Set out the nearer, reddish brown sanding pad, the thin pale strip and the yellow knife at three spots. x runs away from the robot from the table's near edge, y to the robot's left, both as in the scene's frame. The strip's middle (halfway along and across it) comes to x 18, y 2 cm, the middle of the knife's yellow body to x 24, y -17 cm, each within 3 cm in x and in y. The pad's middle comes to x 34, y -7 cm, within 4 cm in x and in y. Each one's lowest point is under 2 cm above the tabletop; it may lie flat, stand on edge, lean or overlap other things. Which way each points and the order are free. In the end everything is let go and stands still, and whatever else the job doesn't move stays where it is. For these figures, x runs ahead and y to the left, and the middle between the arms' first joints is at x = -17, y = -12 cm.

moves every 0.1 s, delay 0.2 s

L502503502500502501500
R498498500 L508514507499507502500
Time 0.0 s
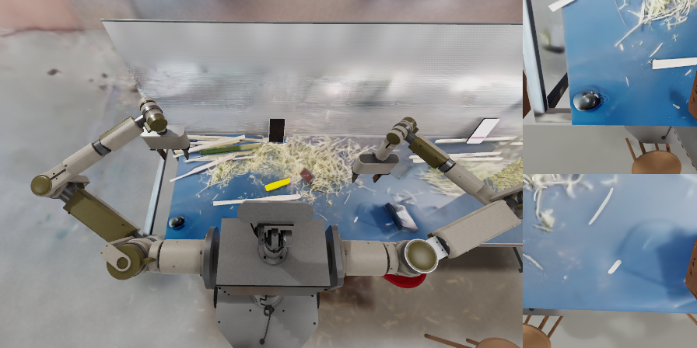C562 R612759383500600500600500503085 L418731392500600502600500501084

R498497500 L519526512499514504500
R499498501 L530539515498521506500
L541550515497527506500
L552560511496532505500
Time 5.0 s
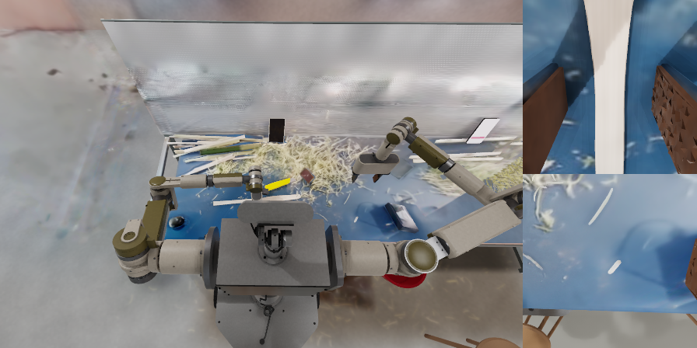C562 R612759383500600500600500503085 L497811380500600500510500400044

L499500500500500500483
L499498500500500500491
L498498501500499500491
L500498500500500500491
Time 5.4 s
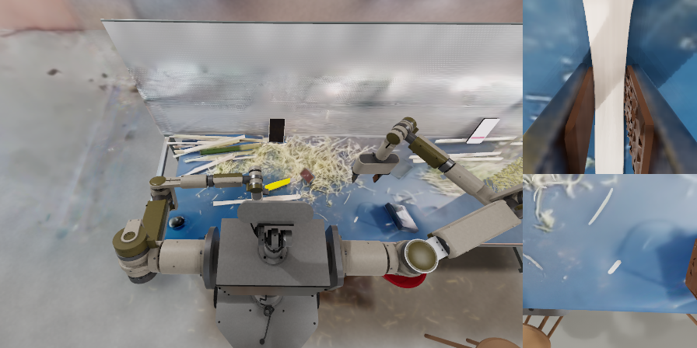C562 R612759383500600500600500503085 L497811380500600500510500400015

L493489498
L484479496
L479479496
L477483496
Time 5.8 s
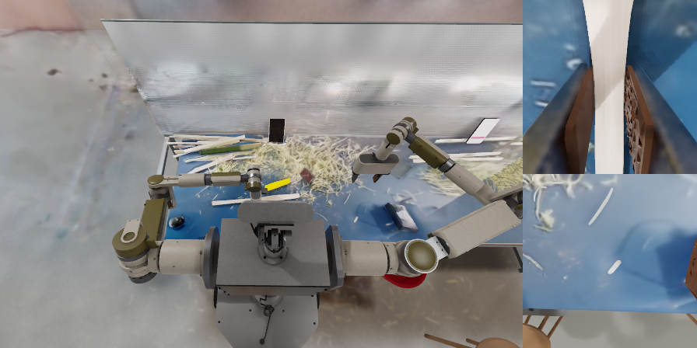C562 R612759383500600500600500503085 L495808380501600500510500400015

L486492498
L496499501
hold
hold
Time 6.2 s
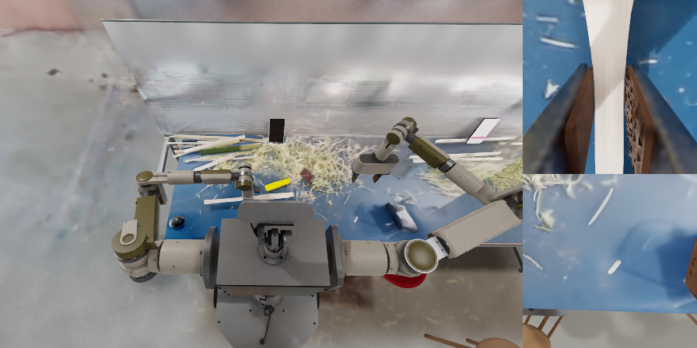C562 R612759383500600500600500503085 L488802378500600500510500400015

L493505499500503500490
L478517495500510500490
L467526491500514500490
L472522491499511501490
L487509496499504501490
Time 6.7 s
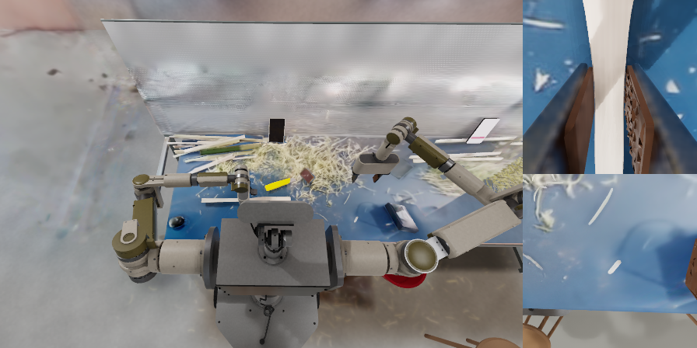C562 R612759383500600500600500503085 L482807377500600501499501400015

L498502499
hold
hold
hold
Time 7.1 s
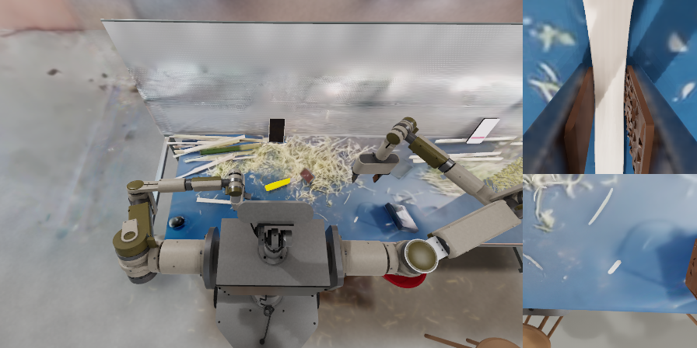C562 R612759383500600500600500503085 L477811376499600500492500400015

L500500501500500500516
L500500500500500500516
L500500500500500500505
hold
hold
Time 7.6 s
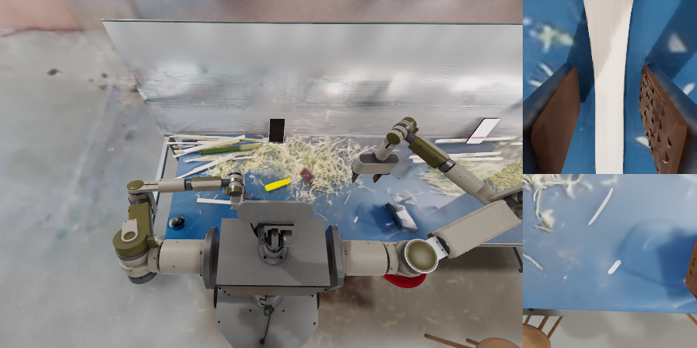C562 R612759383500600500600500503085 L477811376500600500492500400031

hold
L495487503
L490475506
L480467515501500500540
L472462520501500500540
L469461522501500500530
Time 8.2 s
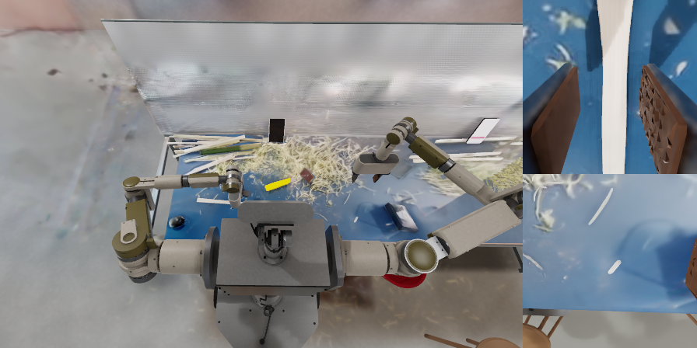C562 R612759383500600500600500503085 L474804377500600500492500400042

L470461522501500500513
L476469518
L482476513
L490487507
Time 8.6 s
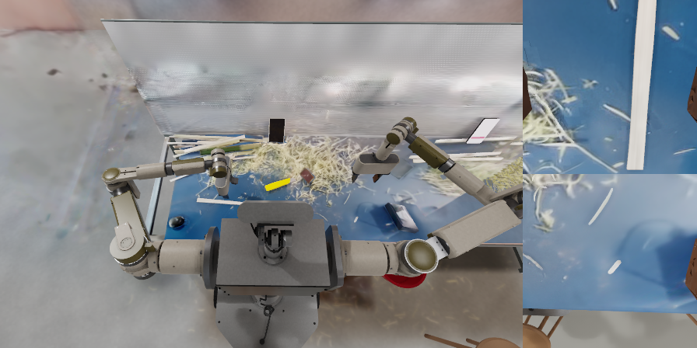C562 R612759383500600500600500503085 L462788386500600500492500400083

L497497503
hold
hold
R499501500
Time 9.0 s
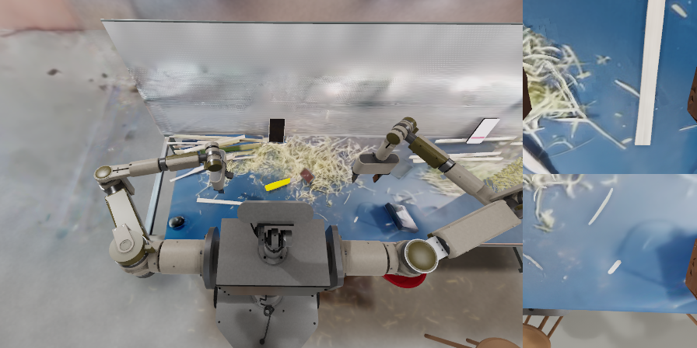C562 R612759383500600500600500503085 L458783388500600501492501400083

R497503500500502500500
R494506501500505499500
R491510502500507498500
R488513502499508498500
R484516501499509498500
R481518501500510498500
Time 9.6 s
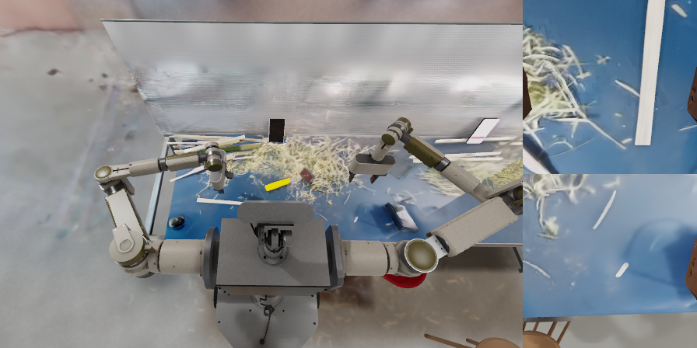C562 R609762384502600500600498494085 L458783388500600501492501400083

R479520500500512498500
R476522499500513498500
R473523498500513499500
R471524496500513499500
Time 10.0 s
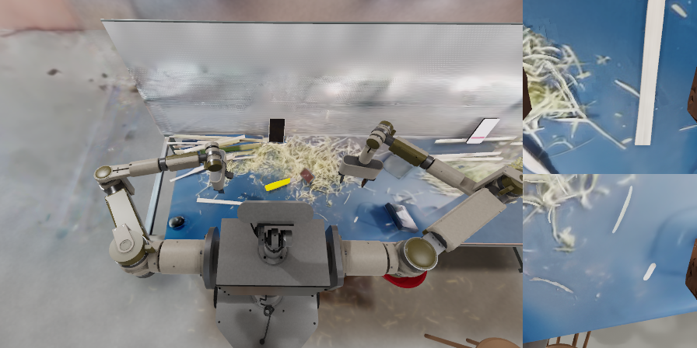C562 R601770384505600500597495476085 L458783388500600501492501400083

R469524495501514499500
R467524493501514499500
R466524491501514500500
R464524489501514501500
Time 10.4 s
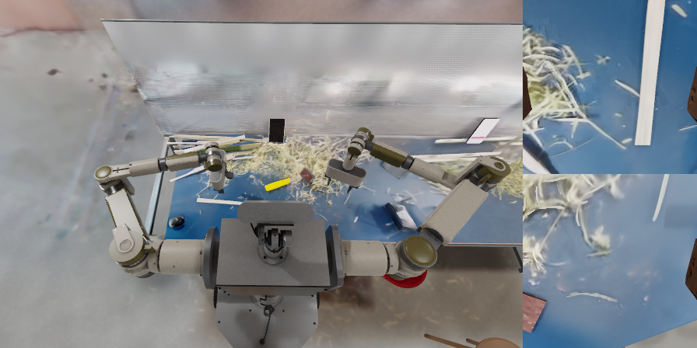C562 R588780383506600500589494454085 L458783388500600501492501400083

R464522487500514501500
R465521487500513501500
R467519486501512502500
R468517485501512502500
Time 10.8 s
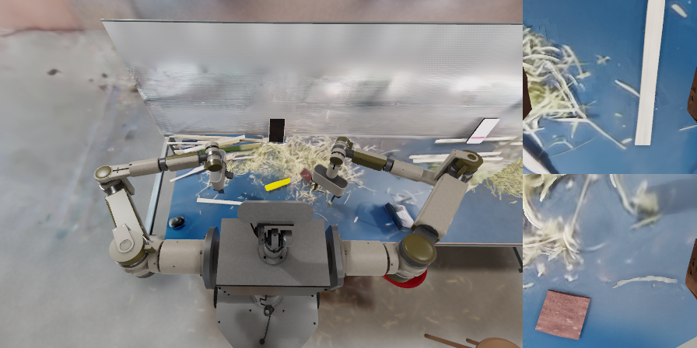C562 R574790379505600500576496435085 L458783388500600501492501400083

R471515485500511502500
R472513486500509502500
R476511488500508502500
R481508490499506502500
